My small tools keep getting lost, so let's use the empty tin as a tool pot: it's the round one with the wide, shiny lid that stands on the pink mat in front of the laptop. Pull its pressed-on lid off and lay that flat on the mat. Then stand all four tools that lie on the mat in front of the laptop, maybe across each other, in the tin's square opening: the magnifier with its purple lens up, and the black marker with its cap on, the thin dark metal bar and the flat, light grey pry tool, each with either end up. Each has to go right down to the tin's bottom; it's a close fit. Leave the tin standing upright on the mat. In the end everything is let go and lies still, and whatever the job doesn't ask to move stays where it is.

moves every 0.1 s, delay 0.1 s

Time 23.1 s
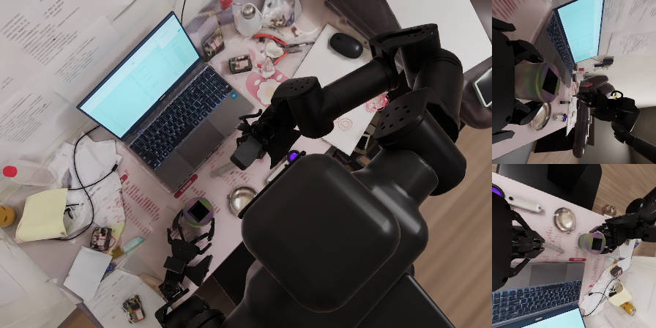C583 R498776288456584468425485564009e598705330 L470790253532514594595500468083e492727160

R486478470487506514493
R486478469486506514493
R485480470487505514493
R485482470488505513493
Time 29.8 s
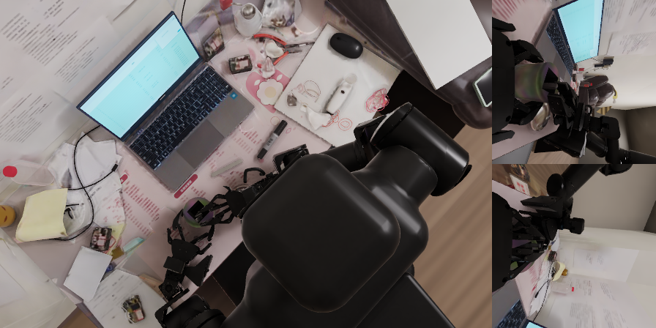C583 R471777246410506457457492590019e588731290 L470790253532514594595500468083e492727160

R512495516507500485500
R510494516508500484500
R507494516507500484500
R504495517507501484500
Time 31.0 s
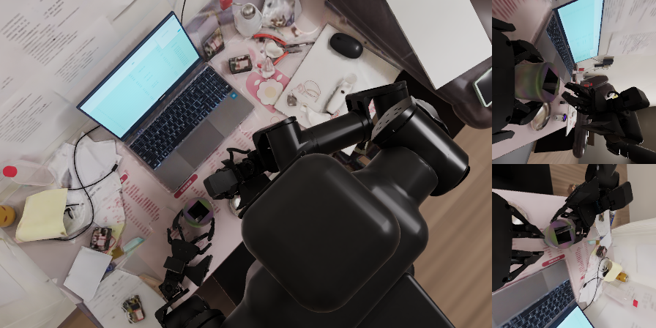C583 R480782266441576473455497589026e589726306 L470790253532514594595500468083e492727160

R494502516508500484505
R494504516508500483500
R494506515508500483500
R494507515508500483500
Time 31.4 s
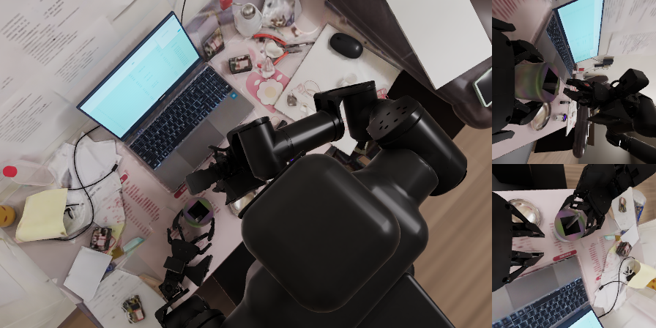C583 R480784272465592483454499589032e568726308 L470790253532514594595500468083e492727160

R493508518509501484505
R495508520510501483505e438462527
R494506520509501485500e445467517
R493505518508501489500e458475508
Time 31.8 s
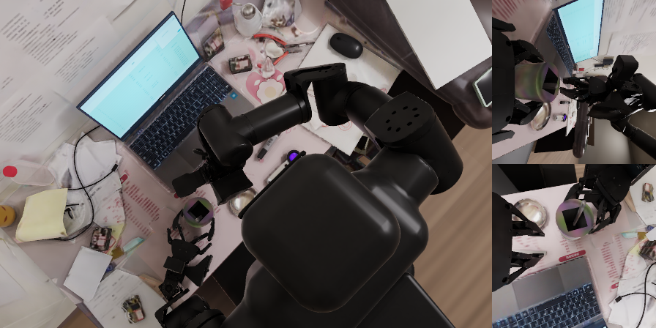C583 R480788274481598489454501589036e552719315 L470790253532514594595500468083e492727160

R494506513506501493500
R498507505503500494500
R499507502503500494500
R498506503503500494500
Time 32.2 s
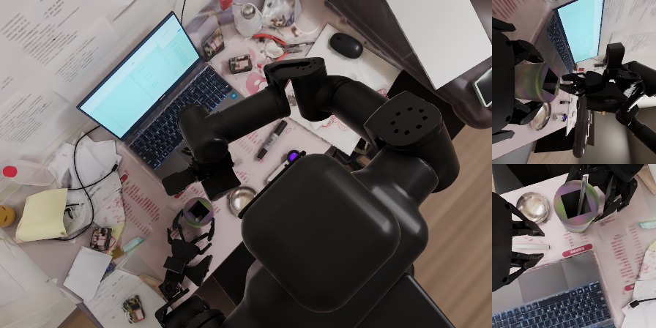C583 R479790279494600497454500589036e539712315 L470790253532514594595500468083e492727160

R498505503502500495500e482487499
R499502502e489490502
R498500504
R498500502
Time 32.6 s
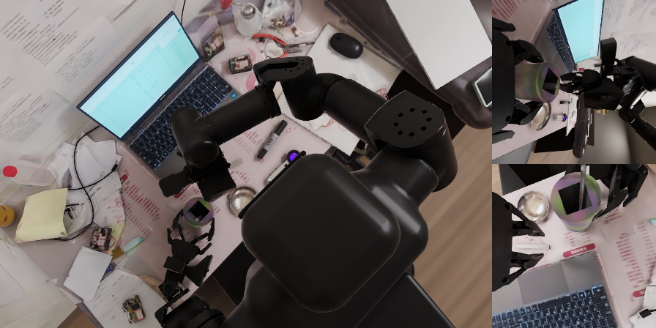C583 R479792279500600499454501589036e534709315 L470790253532514594595500468083e492727160

hold
hold
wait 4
R500505500
R501511501
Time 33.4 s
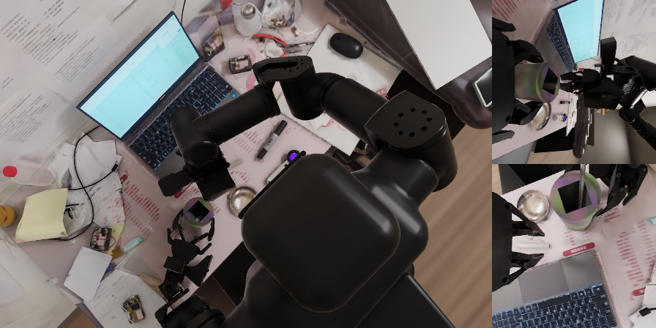C583 R478792279500600499455501589036e533708315 L470790253532514594595500468083e492727160

R502515502
R502515502e494492504
R502513502e492489505
R501508506
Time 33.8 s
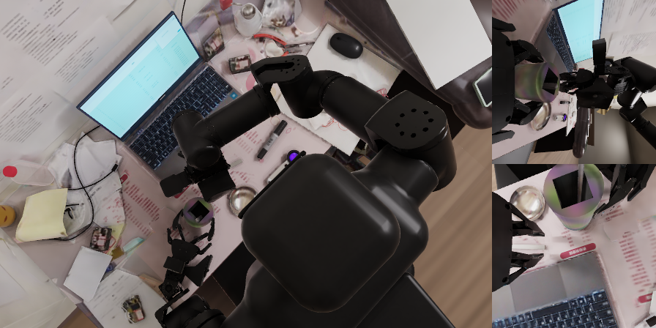C583 R478798279500600498455501589036e532707315 L470790253532514594595500468083e492727160

R501506504
R500506500
R500507500e495494501
R501506500e494493502
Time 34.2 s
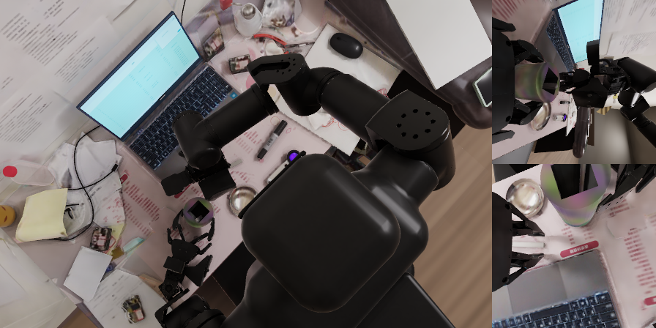C583 R478800280500600499454500589036e531706316 L470790253532514594595500468083e492727160

R501506503
R501507502
R500505500
R500502500501500500464
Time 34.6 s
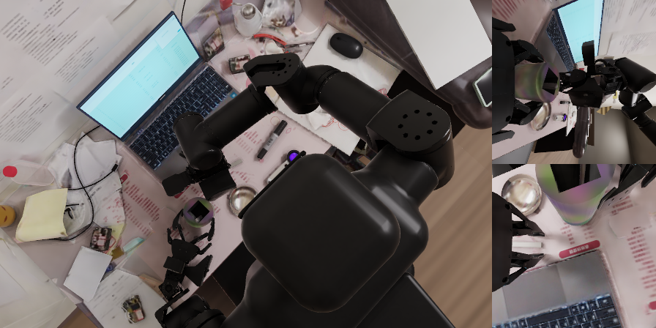C583 R478803280500600499454500589036e530704316 L470790253532514594595500468083e492727160

R501501499500500500464
R501500499500500500475
R502501499500500499490
R502501499500500499490
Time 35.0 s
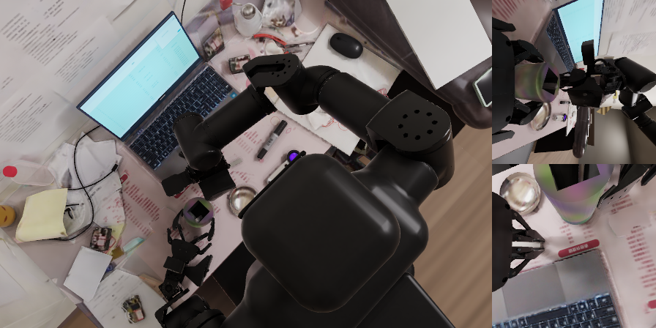C583 R478803280499600500454500589011e529704316 L470790253532514594595500468083e492727160

R502501499500500500490
R502501499
R502501499
R502501500
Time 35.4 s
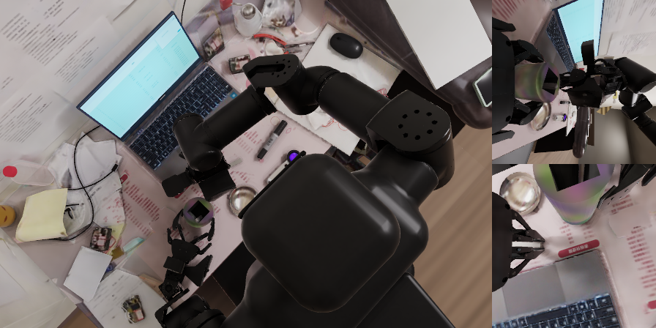C583 R478803280499600501454499589011e529704316 L470790253532514594595500468083e492727160

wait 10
R502496500
R502491499
R498481500496501508490
R495474499492501515490
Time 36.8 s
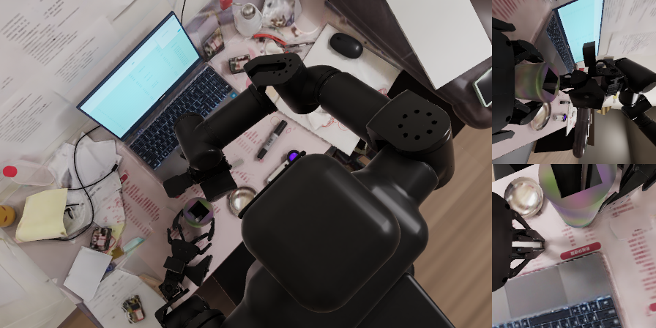C583 R479802279501600500454500589011e530704316 L470790253532514594595500468083e492727160

R499471500490502518490
R498470496490501519490
R500471494490501518490
R500471493490501518490
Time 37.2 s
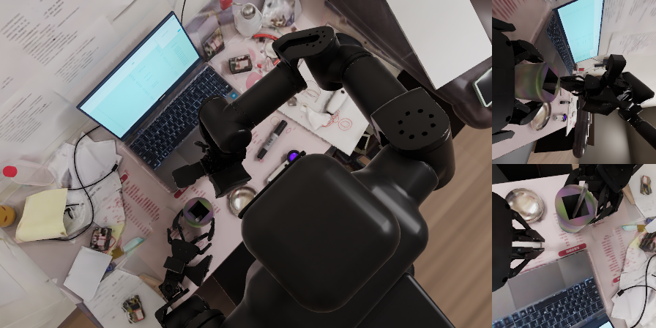C583 R478790278474596486456502590011e548703330 L470790253532514594595500468083e492727160

R500472493490501518490
R501472494491501518490
R502473492491501518490
R503473491490501518490
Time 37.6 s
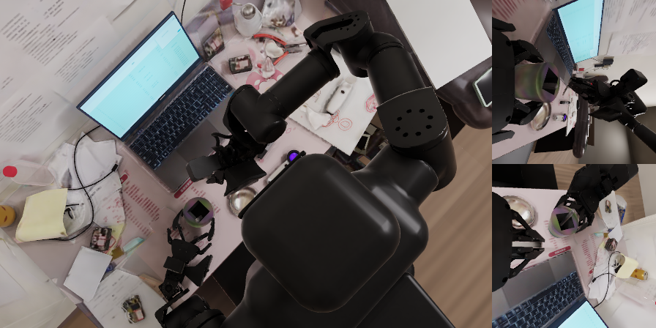C583 R477780275453585475457502590011e563702336 L470790253532514594595500468083e492727160

R503474490490501517490
R502475491490502517490
R502475490490502517490
R503476490490502517490
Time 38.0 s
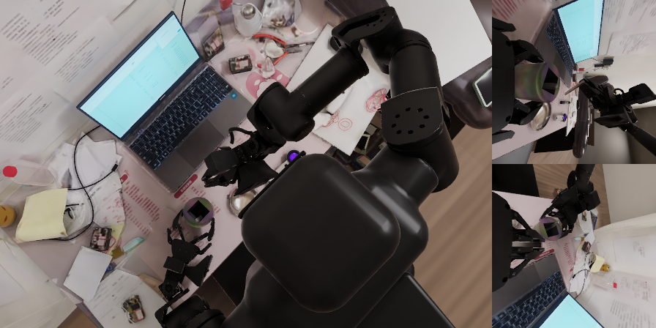C583 R476767271430562464457504590011e579701338 L470790253532514594595500468083e492727160

R502476489491501517490
R501477489491501517490
R499478489490502517490e517514485
R498479488490502517490e513517483
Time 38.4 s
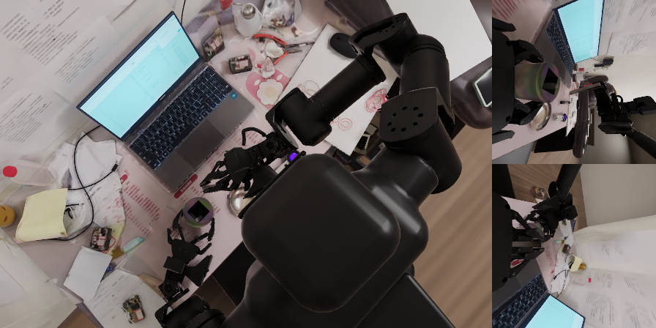C583 R476758267418540459457505590011e587702335 L470790253532514594595500468083e492727160

R495480487490502517490
R492481485490502517490
R490490489493501512490
R491499493496501507490
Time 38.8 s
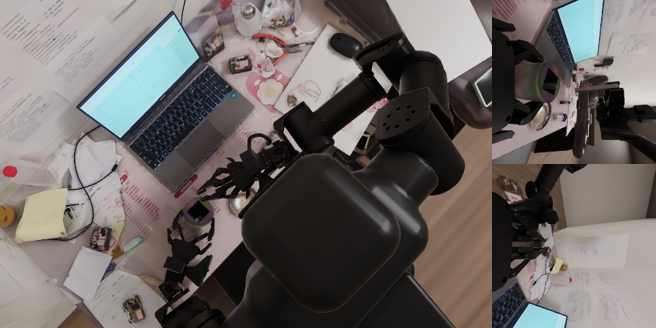C583 R474748260411510456457508590011e589710328 L470790253532514594595500468083e492727160

R491500497497501506490
R492499497497501505490
R493500497498501504490
R493499497498501505490
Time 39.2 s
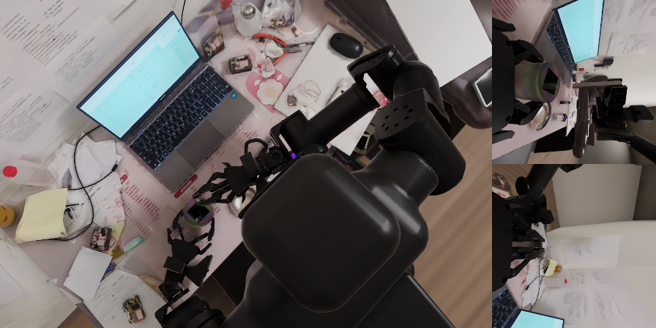C583 R471748258410502457457509590011e586715324 L470790253532514594595500468083e492727160

R493499497498500505490
R495499499
R497498501
R498498501
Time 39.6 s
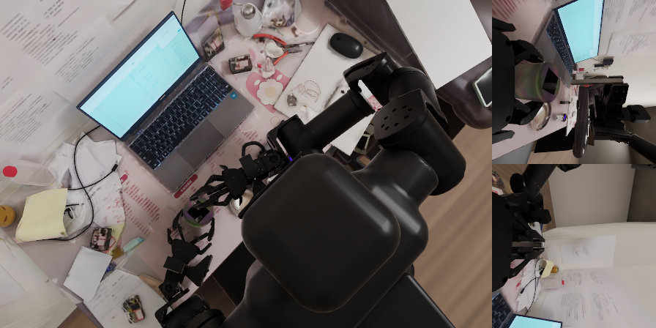C583 R470749257410497457456509590011e584718321 L470790253532514594595500468083e492727160

R498498501
R498498501
R498497501
R499498501
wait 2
R499502500
R499505500
R500515500
R501523500
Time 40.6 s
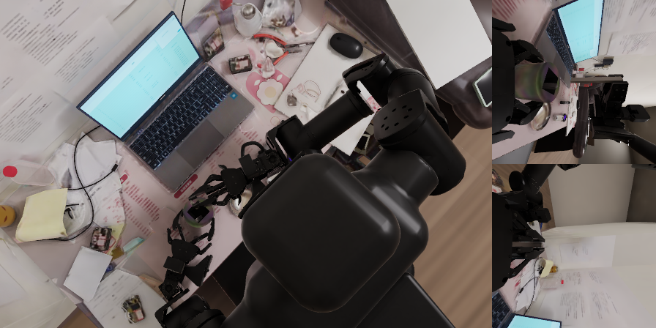C583 R469749257410496457457509590011e583719320 L470790253532514594595500468083e492727160

R501530500
R501531500
R501532499
R501532499
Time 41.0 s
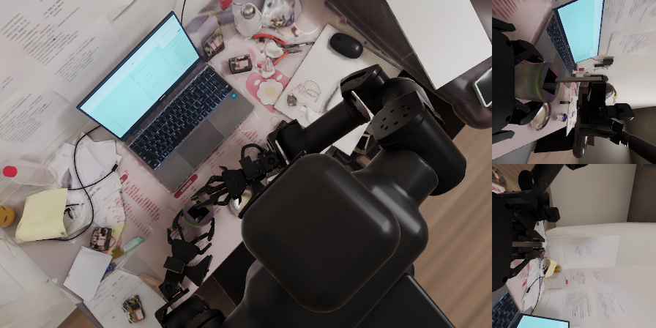C583 R469760257410495457457509590011e580722315 L470790253532514594595500468083e492727160

R500521499
R500518500e498508485
R500517501e498508484
R501519501
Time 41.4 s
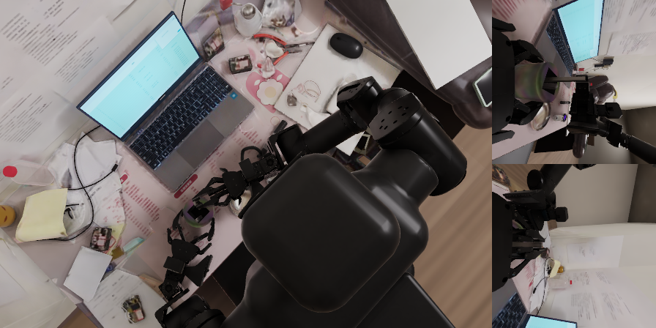C583 R469768257410495456456508589011e578726309 L470790253532514594595500468083e492727160

R501512500
R501509500
R501509500
R501511500
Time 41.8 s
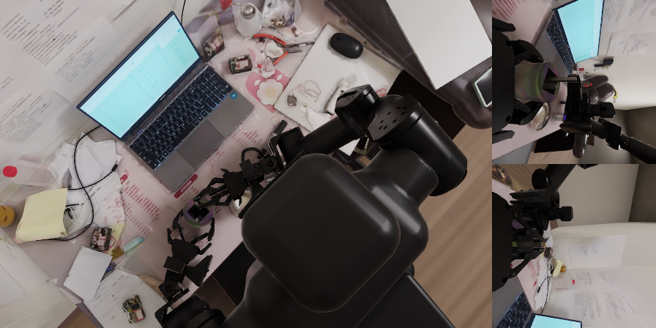C583 R469772257410496457457509590011e577728305 L470790253532514594595500468083e492727160

R500509500
R500509500
R501509500
R501509499
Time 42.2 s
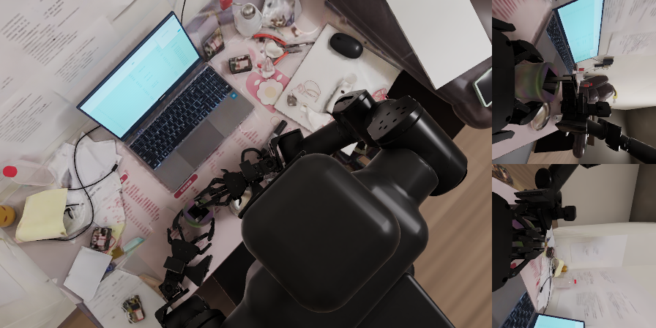C583 R469775257410496457457509590011e575729303 L470790253532514594595500468083e492727160

R501506500500501500514
R500502500500501500512
R501501500500500499510
hold
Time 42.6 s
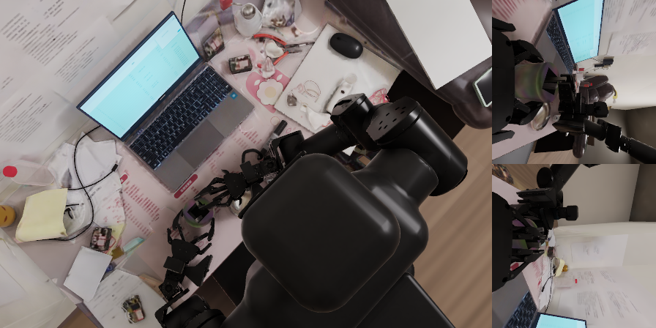C583 R469777257410496457457508590020e574729301 L470790253532514594595500468083e492727160

hold
R501502501
R501502500
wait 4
R504499502
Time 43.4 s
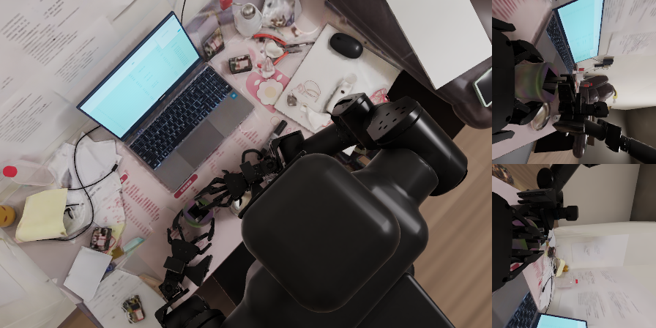C583 R469777257410496457457509590022e575729302 L470790253532514594595500468083e492727160

R508498505
R515497509504498496500
R519497511508497491500
R520495513511496489500
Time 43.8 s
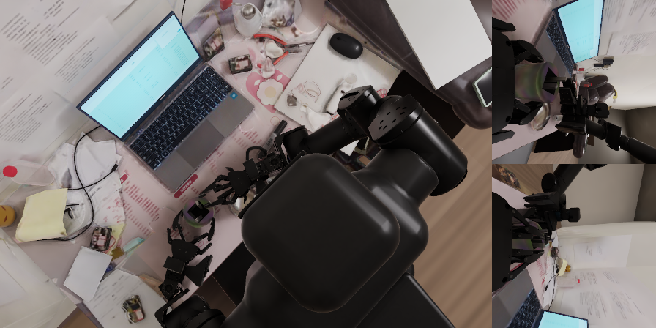C583 R473778259410503456456508590022e579726307 L470790253532514594595500468083e492727160

R518493512511495488500
R516493512512494487500
R515493513512495487500
R515493513512495488505e516474524
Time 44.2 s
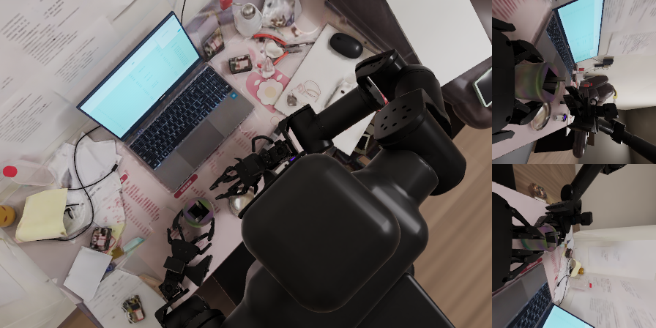C583 R481778264415525453452502588022e588716322 L470790253532514594595500468083e492727160

R516495513512495488505e513476520
R514496514512495488506
R513496514512495488500
R514497513512495487500
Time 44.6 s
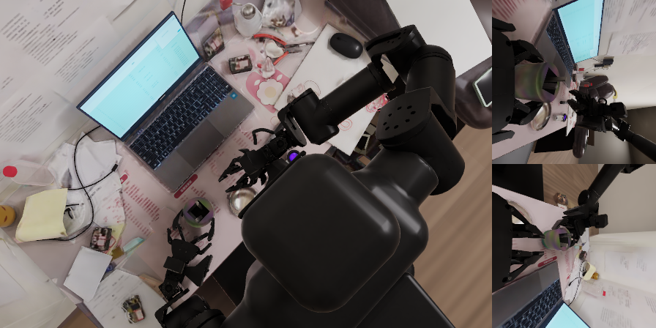C583 R488779271428552455445497584028e593705331 L470790253532514594595500468083e492727160

R515497513512495487500
R514497513512494487505
R513498514512494487505
R512498514513495488505
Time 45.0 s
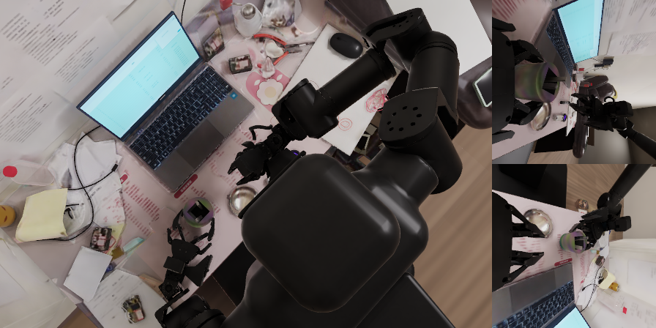C583 R495780276442571460439495579030e592699336 L470790253532514594595500468083e492727160

R512499513513495488500
R512499511512494488500
R512500512512494487500e480503502
R512501512512494487505e477506500
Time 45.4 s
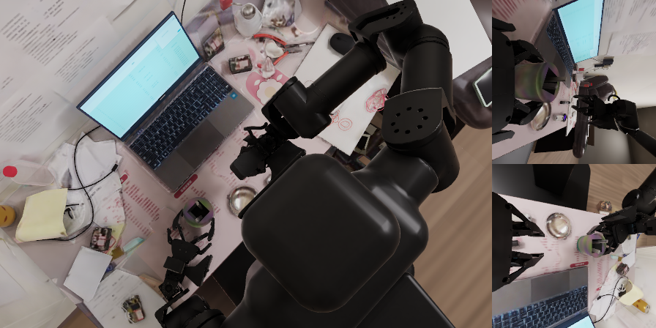C583 R502781282460587472433493574034e586697339 L470790253532514594595500468083e492727160

R510501511511495488505
R510503512512495488506
R511505512512495487500
R510508510511495488500
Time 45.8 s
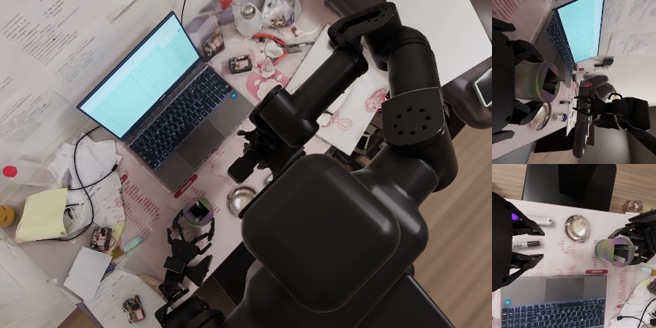C583 R509783289483598488426495567040e574699339 L470790253532514594595500468083e492727160

R507508509510495490500
R506507506508496491500e471499497
R503507503506497493500
R500507504505498496500
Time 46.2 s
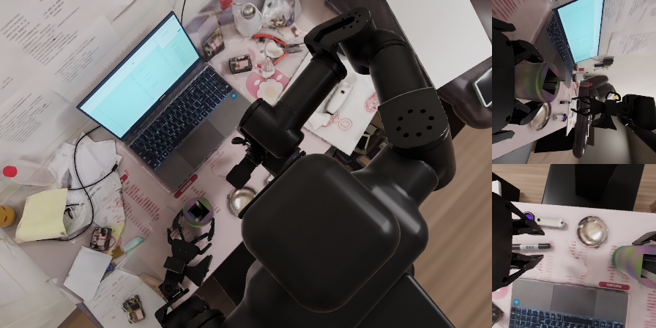C583 R513786292498600500422498563041e563700337 L470790253532514594595500468083e492727160

R500507503504498497500
R501507502503498496500
R501506502503499496500
R500506503504499497500
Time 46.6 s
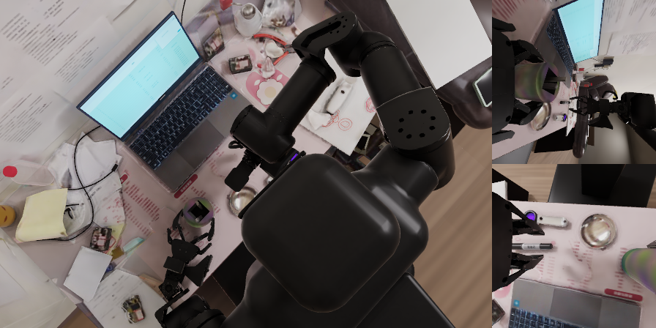C583 R514789293504600505421500561041e557701336 L470790253532514594595500468083e492727160

R499504502503499498500
R498502501
R498500500e494496501
R498500499
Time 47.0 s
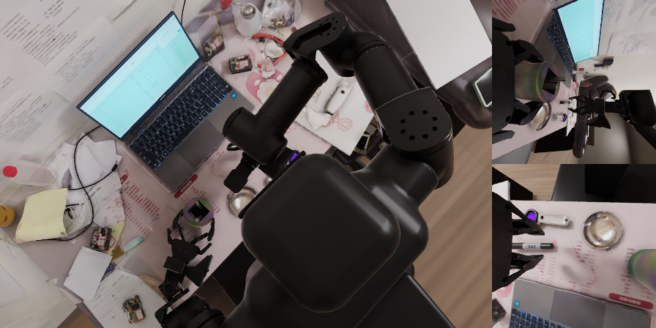C583 R515791294507599508420500560041e553699335 L470790253532514594595500468083e492727160

R497499500
R498500500
hold
hold
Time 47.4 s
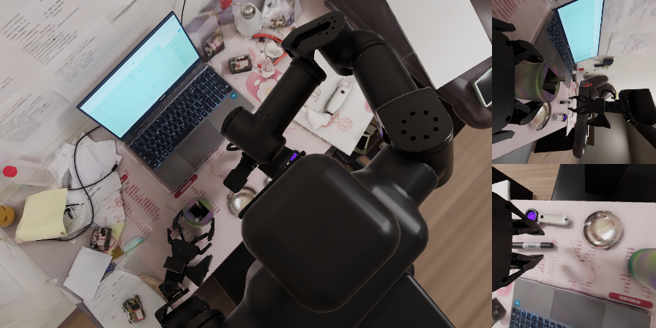C583 R514791294506599508420500560041e552699336 L470790253532514594595500468083e492727160

R500505499
R500511501
R501515502
R502516501500499499500e489493500
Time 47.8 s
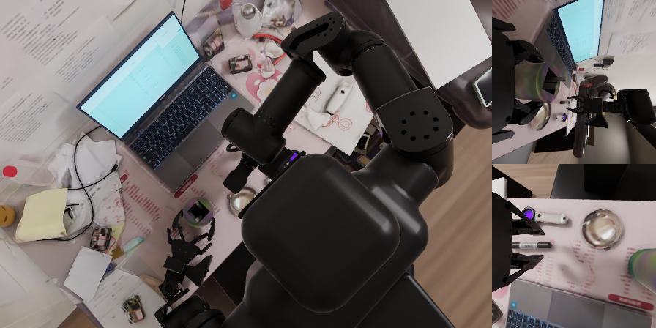C583 R514793294506600508420500560041e551699335 L470790253532514594595500468083e492727160

R501514501e487491501
R500508505
R500506504
R500507501
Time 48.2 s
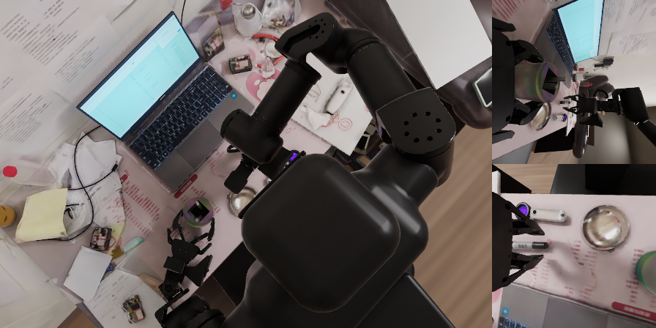C583 R514798294507599508419501559041e548697335 L470790253532514594595500468083e492727160

R500508501e491495499
R501506500e490493500
R500505503
R499506503
